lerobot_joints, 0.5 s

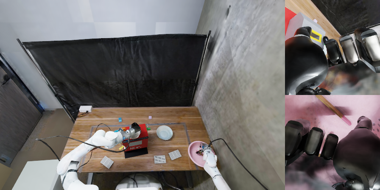R joints -93 -67 21 -104 -15 -29 19, 435 -587 44, 14 17 -97, -68 74 3, 68, tips -4 -119 247, -4 -200 248, 13 -140 144, 30 -147 140, 45 -146 122. L joints 4 51 33 -136 59 -54 -42, 499 20 383, 84 5 -54, 12 -99 8, 34, tips -41 137 239, -41 179 239, -17 145 148, 0 151 137, 18 158 128. Camera -85 -9 1340, 71 -4 -71, -5 -100 1
{"right_j1.pos": -93.0, "right_j2.pos": -66.7, "right_j3.pos": 21.4, "right_j4.pos": -103.6, "right_j5.pos": -15.4, "right_j6.pos": -29.2, "right_j7.pos": 18.7, "right_grip.pos": 72, "right_thumb_x.pos": -4.4, "right_thumb_y.pos": -118.6, "right_thumb_z.pos": 247.1, "right_index_x.pos": -3.5, "right_index_y.pos": -199.6, "right_index_z.pos": 247.7, "right_middle_x.pos": 12.8, "right_middle_y.pos": -139.7, "right_middle_z.pos": 144.1, "right_ring_x.pos": 29.6, "right_ring_y.pos": -147.0, "right_ring_z.pos": 139.6, "right_little_x.pos": 45.1, "right_little_y.pos": -146.1, "right_little_z.pos": 122.3, "left_j1.pos": 4.4, "left_j2.pos": 50.8, "left_j3.pos": 33.4, "left_j4.pos": -136.3, "left_j5.pos": 58.6, "left_j6.pos": -53.9, "left_j7.pos": -42.0, "left_grip.pos": 36, "left_thumb_x.pos": -40.8, "left_thumb_y.pos": 136.6, "left_thumb_z.pos": 239.0, "left_index_x.pos": -40.7, "left_index_y.pos": 178.7, "left_index_z.pos": 238.6, "left_middle_x.pos": -16.6, "left_middle_y.pos": 144.8, "left_middle_z.pos": 148.4, "left_ring_x.pos": -0.1, "left_ring_y.pos": 151.2, "left_ring_z.pos": 137.5, "left_little_x.pos": 18.1, "left_little_y.pos": 158.1, "left_little_z.pos": 127.8}

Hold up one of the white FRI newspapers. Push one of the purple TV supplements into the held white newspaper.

{"right_j1.pos": -98.2, "right_j2.pos": -67.1, "right_j3.pos": 30.9, "right_j4.pos": -108.2, "right_j5.pos": -16.0, "right_j6.pos": -30.8, "right_j7.pos": 24.5, "right_grip.pos": 75, "right_thumb_x.pos": -4.3, "right_thumb_y.pos": -118.9, "right_thumb_z.pos": 247.1, "right_index_x.pos": -3.4, "right_index_y.pos": -199.3, "right_index_z.pos": 247.7, "right_middle_x.pos": 12.8, "right_middle_y.pos": -139.7, "right_middle_z.pos": 144.1, "right_ring_x.pos": 29.5, "right_ring_y.pos": -147.0, "right_ring_z.pos": 139.6, "right_little_x.pos": 45.1, "right_little_y.pos": -146.1, "right_little_z.pos": 122.3, "left_j1.pos": 0.9, "left_j2.pos": 51.3, "left_j3.pos": 33.2, "left_j4.pos": -138.0, "left_j5.pos": 50.8, "left_j6.pos": -52.8, "left_j7.pos": -47.4, "left_grip.pos": 38, "left_thumb_x.pos": -40.4, "left_thumb_y.pos": 137.4, "left_thumb_z.pos": 238.7, "left_index_x.pos": -40.5, "left_index_y.pos": 178.3, "left_index_z.pos": 238.4, "left_middle_x.pos": -16.6, "left_middle_y.pos": 144.8, "left_middle_z.pos": 148.4, "left_ring_x.pos": -0.1, "left_ring_y.pos": 151.2, "left_ring_z.pos": 137.5, "left_little_x.pos": 18.1, "left_little_y.pos": 158.1, "left_little_z.pos": 127.8}
